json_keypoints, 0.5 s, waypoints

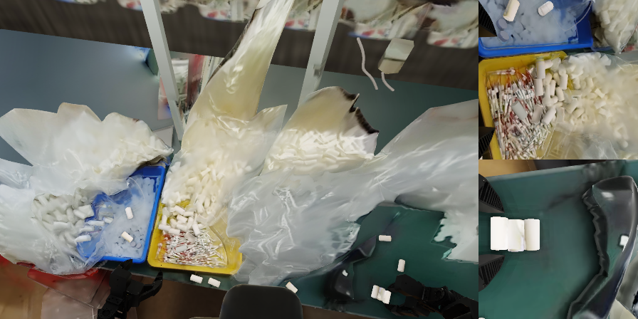R 199 -466 19, 15 34 -93, 92 -39 1, 49. L 270 328 116, 79 -23 -56, -29 -96 -2, 94. Camera 22 35 1252, 49 1 -87, 2 -100 0
{"right": {"points": [180.7, -506.9, 130.6, 166.8, -452.9, 18.9, 230.2, -479.5, 19.3]}, "left": {"points": [174.9, 355.7, 184.2, 253.0, 272.9, 115.5, 286.8, 382.2, 117.5]}}

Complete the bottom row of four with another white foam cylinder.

{"right": {"points": [180.0, -511.0, 141.6, 165.3, -456.6, 30.0, 230.2, -483.7, 30.4]}}
